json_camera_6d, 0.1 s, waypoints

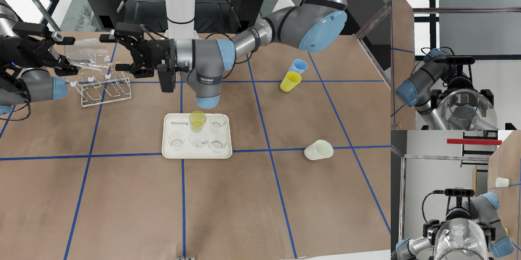R -296 -197 417, 100 -2 6, -5 41 91, 65. L -225 -196 421, -100 2 -6, 5 -40 -91, 88. Camera 704, 5 -41 -91
{"right": {"position": [-0.296, -0.197, 0.417], "rotation": [0.044, 0.910, -0.413, -0.046, 0.415, 0.909], "gripper": 0.065}, "left": {"position": [-0.225, -0.196, 0.421], "rotation": [0.044, 0.914, -0.403, 0.051, -0.405, -0.913], "gripper": 0.088}}

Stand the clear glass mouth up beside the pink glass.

{"right": {"position": [-0.290, -0.197, 0.417], "rotation": [0.044, 0.911, -0.409, -0.047, 0.411, 0.910], "gripper": 0.024}, "left": {"position": [-0.231, -0.194, 0.420], "rotation": [0.044, 0.914, -0.404, 0.051, -0.406, -0.913], "gripper": 0.087}}
